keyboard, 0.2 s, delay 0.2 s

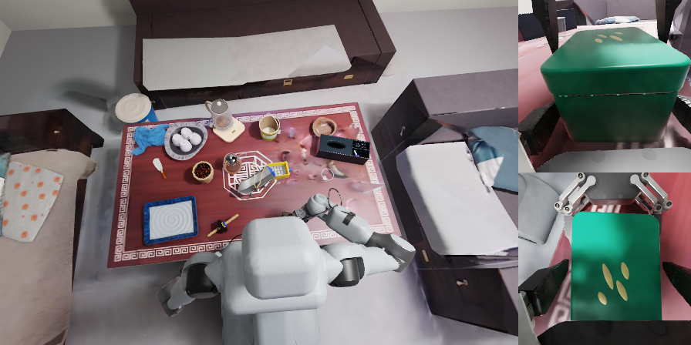R 127 1347 210, -45 87 -20, -40 0 92, 100. L 119 1393 204, 88 25 40, 41 0 -91, 100. Camera 1411, 0 93 37, 100 0 0

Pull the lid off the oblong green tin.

R> x4 L> x4
